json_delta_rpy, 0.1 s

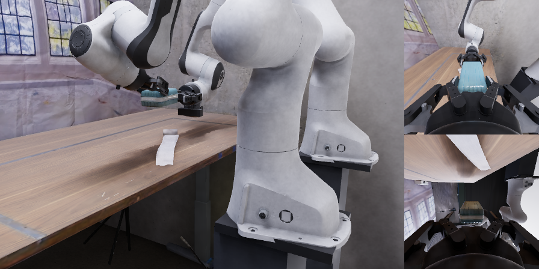R 461 -98 163, -14 99 1, -99 -14 0, 85. L 445 16 200, 12 -90 -42, -99 -14 0, 69. Camera -218 846 313, 50 -84 -23, -86 -51 0

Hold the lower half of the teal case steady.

{"right": {"position": {"x": -0.9, "y": 6.0, "z": -1.8}}, "left": {"grip": 0.34}}
